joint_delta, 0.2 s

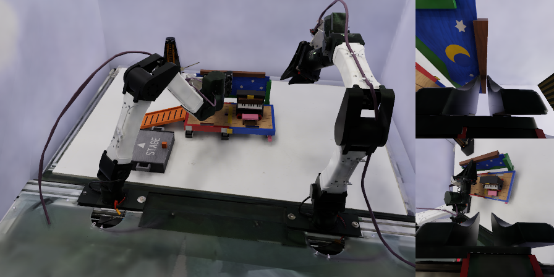R joints 5 75 81 -49 -31 19, 313 -180 283, 58 56 -59, 19 -80 -57, 28. L joints -40 118 63 54 -44 -92, 482 18 177, 100 7 -1, 1 1 100, 16. Camera -714 -79 863, 77 11 -63, 14 -99 0

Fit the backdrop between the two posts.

R500500500500500500501 L499507501507497500484
